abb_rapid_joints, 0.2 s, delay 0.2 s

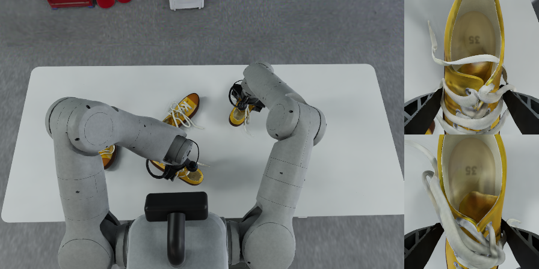R joints -160 72 106 -66 22 -28 33, 534 -254 77, 10 -1 -99, 58 82 5, 79. L joints -39 -90 54 -120 -77 24 -19, 265 24 100, 0 0 -100, -87 50 1, 79. Camera 14 -42 1157, 34 -2 -94, -2 -100 2
T_ROB_R: MoveAbsJ [-159.9,72.0,106.0,-65.8,21.9,-28.5,33.1], vmax, fine, tool0;
T_ROB_R: g_MoveTo 78.5;
T_ROB_L: MoveAbsJ [-38.7,-89.8,54.5,-119.8,-76.6,24.1,-19.2], vmax, fine, tool0;
T_ROB_L: g_MoveTo 78.8;

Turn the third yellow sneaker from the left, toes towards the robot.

T_ROB_R: g_MoveTo 37.4;
T_ROB_L: MoveAbsJ [-38.7,-89.0,55.0,-119.2,-77.3,24.3,-19.1], vmax, fine, tool0;
T_ROB_L: g_MoveTo 37.8;
